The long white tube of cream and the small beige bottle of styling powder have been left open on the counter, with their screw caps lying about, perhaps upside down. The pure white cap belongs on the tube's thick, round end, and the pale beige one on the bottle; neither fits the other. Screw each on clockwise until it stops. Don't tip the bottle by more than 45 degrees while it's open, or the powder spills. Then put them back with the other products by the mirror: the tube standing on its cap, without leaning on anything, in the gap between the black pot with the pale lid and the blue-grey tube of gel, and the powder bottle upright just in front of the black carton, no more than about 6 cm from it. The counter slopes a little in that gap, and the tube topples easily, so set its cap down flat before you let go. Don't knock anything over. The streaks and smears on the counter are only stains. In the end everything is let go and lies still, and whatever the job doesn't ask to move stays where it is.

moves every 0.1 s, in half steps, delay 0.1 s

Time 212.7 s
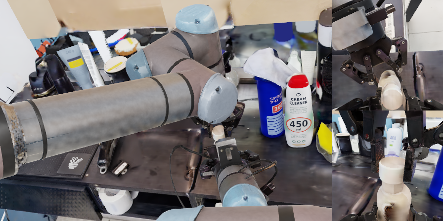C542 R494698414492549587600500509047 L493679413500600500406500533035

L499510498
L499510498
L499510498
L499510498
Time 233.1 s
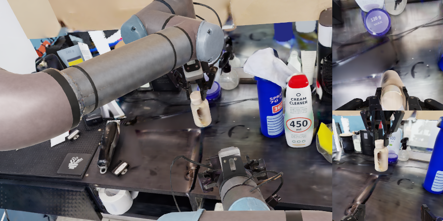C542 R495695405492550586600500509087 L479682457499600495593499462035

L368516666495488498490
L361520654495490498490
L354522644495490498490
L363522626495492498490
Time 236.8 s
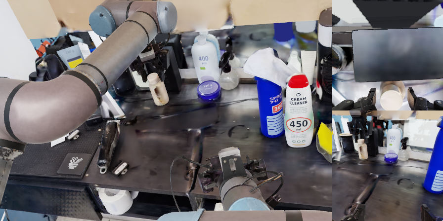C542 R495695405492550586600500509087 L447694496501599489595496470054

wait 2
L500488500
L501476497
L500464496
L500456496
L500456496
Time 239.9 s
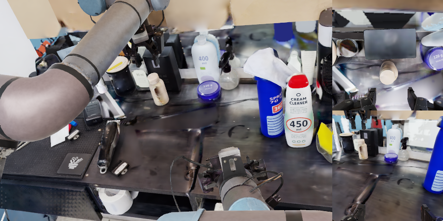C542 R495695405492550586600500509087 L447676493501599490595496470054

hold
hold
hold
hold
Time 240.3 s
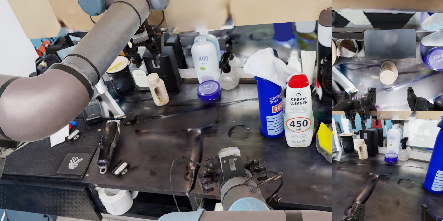C542 R495695405492550586600500509087 L447676493501599490595496470054

hold
hold
hold
hold
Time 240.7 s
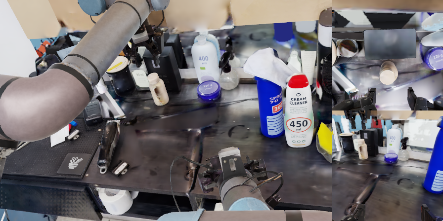C542 R495695405492550586600500509087 L447676493501599490595496470054

done
